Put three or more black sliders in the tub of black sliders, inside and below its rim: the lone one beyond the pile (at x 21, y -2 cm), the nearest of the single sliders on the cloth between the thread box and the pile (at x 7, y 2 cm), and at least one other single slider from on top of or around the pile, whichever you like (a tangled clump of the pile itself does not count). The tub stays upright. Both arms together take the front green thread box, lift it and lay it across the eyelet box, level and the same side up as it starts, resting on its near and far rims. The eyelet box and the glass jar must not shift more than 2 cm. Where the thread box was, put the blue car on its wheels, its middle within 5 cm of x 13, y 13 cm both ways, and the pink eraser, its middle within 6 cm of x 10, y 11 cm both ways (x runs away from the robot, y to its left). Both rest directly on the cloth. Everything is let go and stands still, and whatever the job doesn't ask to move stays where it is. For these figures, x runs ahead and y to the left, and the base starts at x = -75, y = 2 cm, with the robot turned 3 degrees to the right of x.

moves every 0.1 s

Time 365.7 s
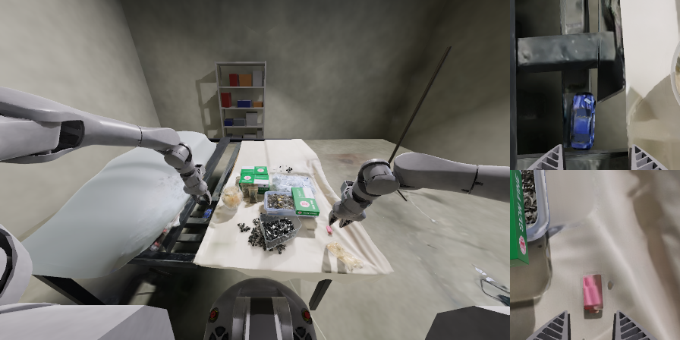C530 R589643360508595531597500475034e629546268 L428645397502596527599501489051e407511312 E500530

R500512503 L490534509
R499505500 L495525505
R500502500 L499512503e501512503
Re500495502 L501504501e498506500
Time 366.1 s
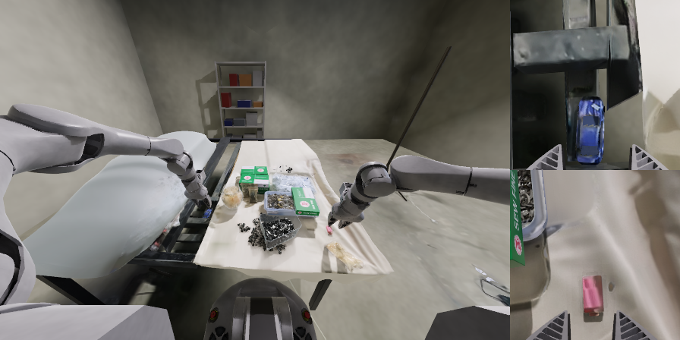C530 R589644360508595531597500475034e629546269 L426653400502596527599501489051e410518316 E500530

Re500495502 L499502497
R500490512 L499500499
R500499503
R501504497
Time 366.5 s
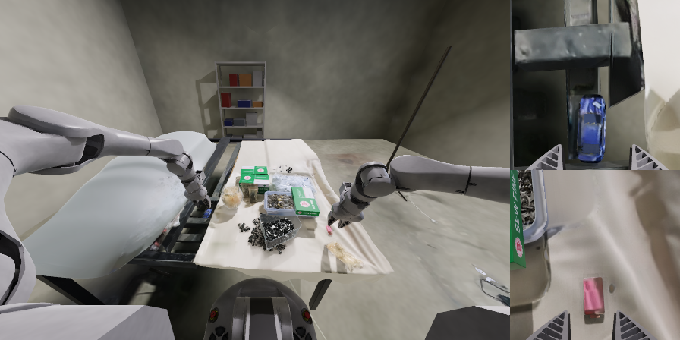C530 R589645360508595531597500475034e629545269 L426653399502596526599501489051e410518315 E500530

R500502498
hold
hold
hold
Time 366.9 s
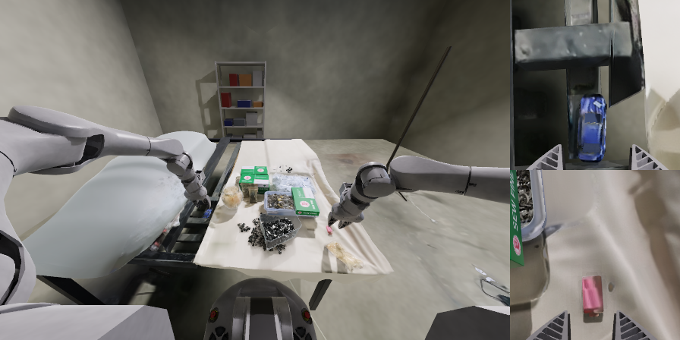C530 R589645360508595531597500475034e629545269 L426653399502596526599501489051e410518316 E500530

hold
R501507503500499500500 L500507501
R502513506500498500500 L499513503500501500500
R503522507499496499500 L497521506501503501500
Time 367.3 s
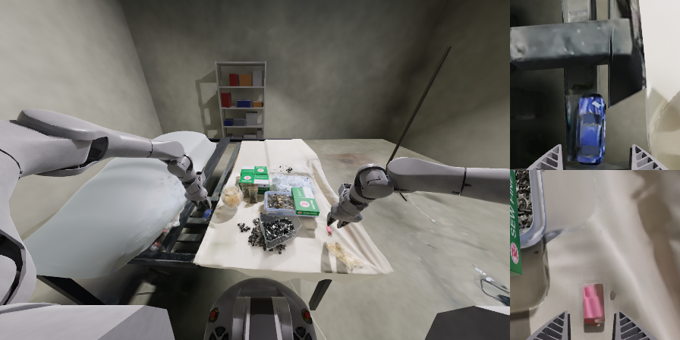C530 R590648363507594532597500476034e629546270 L426657400503596526599501488051e412521317 E500530

R502527507499495499500 L497525508501504501500
R501524504499497500500 L496528507500503500496
R501519500 L495528507499503500500
R501514500 L496524504
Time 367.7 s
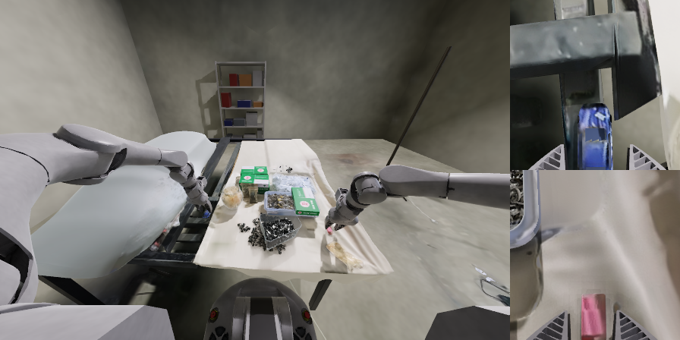C530 R590656365506595532598500480034e627547274 L425666403504596526599500484047e417528320 E500530

R501512501 L498518502
R501509500e499495506 L499514502
R501506499e499494505 L498512503
R500495510 L498508502e501508500
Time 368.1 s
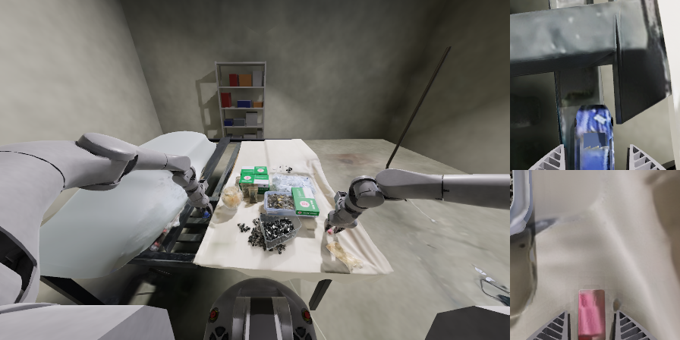C530 R590659365506595531598500480034e627547275 L425671405504596526599500483047e421532322 E500530

R500499505 L498506501e498506500
L496505498
L496503499
L498501500
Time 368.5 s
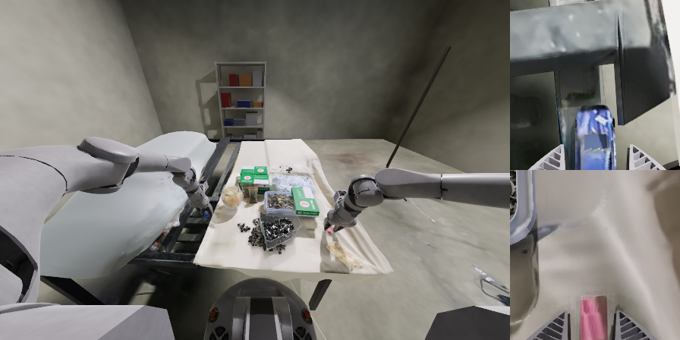C530 R590659366506595532598500480034e627546276 L425672404504597526599500483047e421534322 E500530

hold
hold
L498500501
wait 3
R501500500 L499500501
L498501501
R501500499500500500466 L499501501500500500479
R500500499500499500466 L501501500500500500479
R500500499499499500482 L501501500500500500492
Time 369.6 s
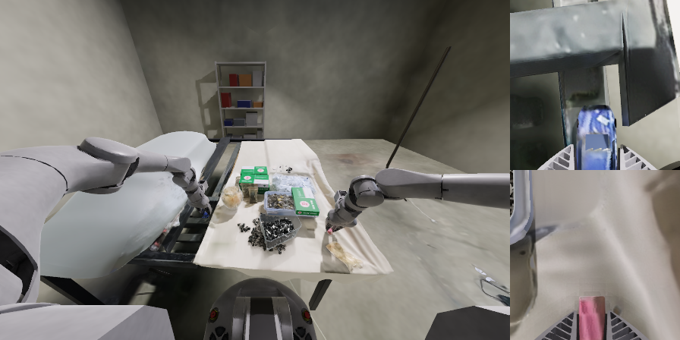C530 R591659366507595532598500480020e627546275 L424672405503596526599501483032e421534322 E500530

R500500499499500500482 L501501500500500500494
R499500500500500500482 L501501500500500500494
L501501499500500500494
L501501499500500500504
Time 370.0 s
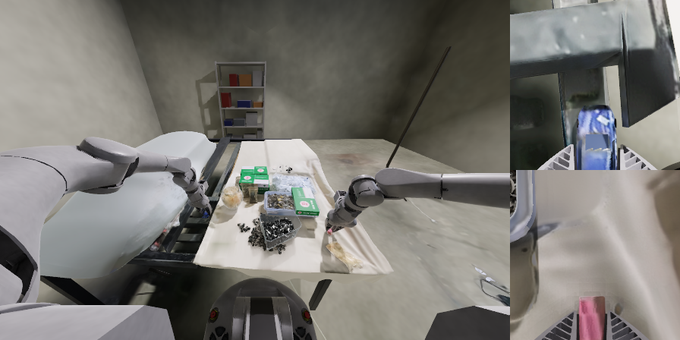C530 R590659366506595531598500480020e627546276 L424672405503596527599501483032e421534322 E500530

hold
hold
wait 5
R500493498 L501493499500500500490
R499485496 L501485499
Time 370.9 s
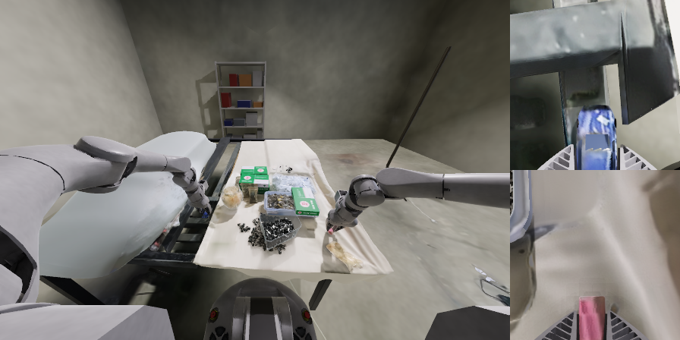C530 R591657365507595532598499480020e627546275 L424671404502596527599502483032e419532321 E500530

R498471495499497501490 L501468500
R498461496500494501490 L500456500
R498456497500492500490 L505448496
R496455495500492500490 L510446491
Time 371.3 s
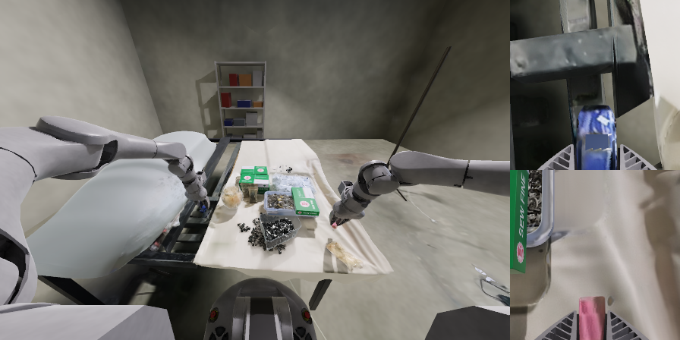C530 R590643363504595531599499488020e629543271 L425655402502596526599502483032e412522317 E500530

R484460497500489500490 L522459482500501499490
R474466497500486501490 L530474474e472488480
R463478498500484501490 L538489465500502498490e472499481
R456489499500484500490 L540504455
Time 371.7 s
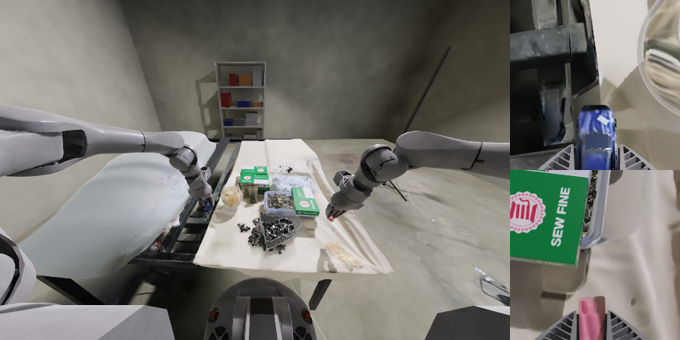C530 R582632363499595532600500503020e629540273 L435645393503596527598502481032e403516311 E500530

R453495498500483500490 L542506457499502499490
R453497499500483500490e492487525 L542504461
R454499498500484500490e490486527 L534509468
R453494504501484500490 L527515474500501499490
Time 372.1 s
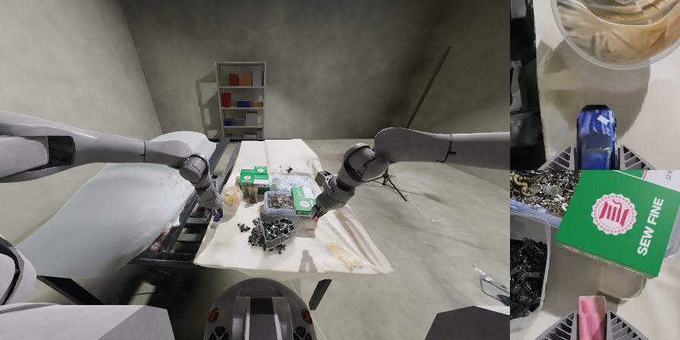C530 R562631362491595531596500528020e625536283 L452648377504596527598502479032e399517308 E500530

R453497502500484500490 L515525483
R454499499500483500490 L505530492
R455501497500483500490 L501524496
R455501496499484500490 L501517497
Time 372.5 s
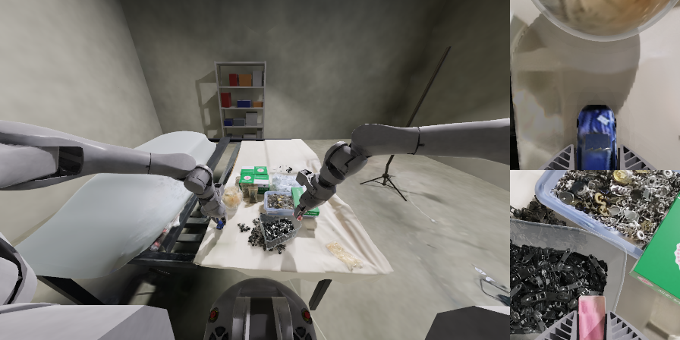C530 R544630363484594529588500548020e619533294 L455657375505596527598501479032e400522309 E500530

R455501496499485500490 L501509498499500500515
R455501497499485499490 L500505498499500500515
R455502496499485499490 L500502499499500500511
R455502496500485500490 L500502498
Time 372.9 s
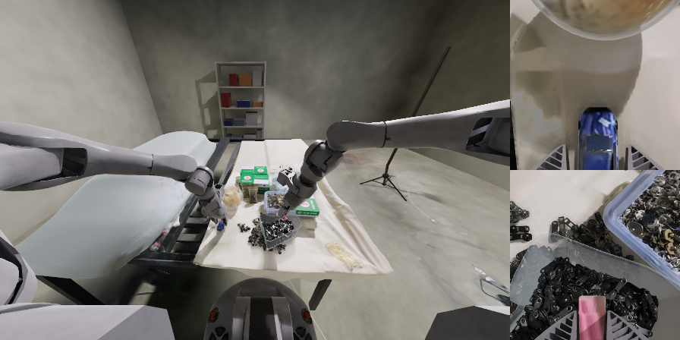C530 R526630363479594525576500564020e609531306 L455658375504596527598502479045e401522310 E500530

R455503495499486500490e472506525 L500494495
R455503495499487499490e468507525 L500486493
R456506493499488499490 L493472493
R456504494499488500490 L487462493
